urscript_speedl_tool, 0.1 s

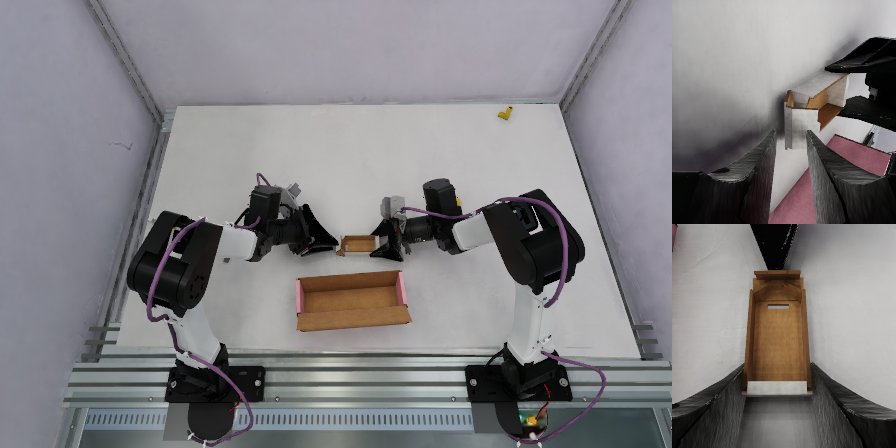R 53 928 477, -95 31 1, 1 0 100, 45. L -50 920 480, 76 55 36, 58 -81 1, 22. Camera 946, -3 87 50, 100 4 0

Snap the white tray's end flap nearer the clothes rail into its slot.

speedl(in_tool([0.000, 0.000, 0.000, 0.00, 0.00, 0.00]), a=5) # right
rq_move(141) # right
speedl(in_tool([-0.009, 0.016, 0.017, 0.00, 0.00, 0.00]), a=5) # left
rq_move(185) # left
